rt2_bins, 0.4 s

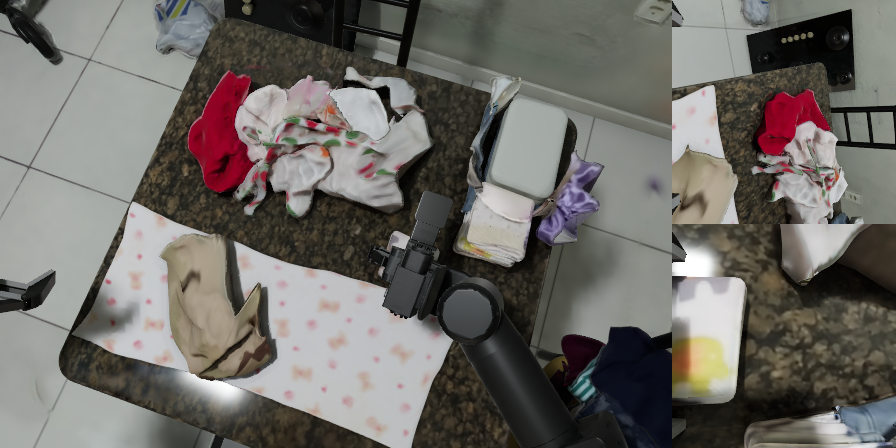R 460 -42 22, 35 -1 -94, -3 -100 0, 101. L 260 475 223, 77 -23 -60, -27 -96 2, 107. Camera 219 14 959, 27 9 -96, 32 -95 0

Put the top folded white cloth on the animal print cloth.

0 128 128 128 128 128 129 0 128 128 128 128 128 128 0
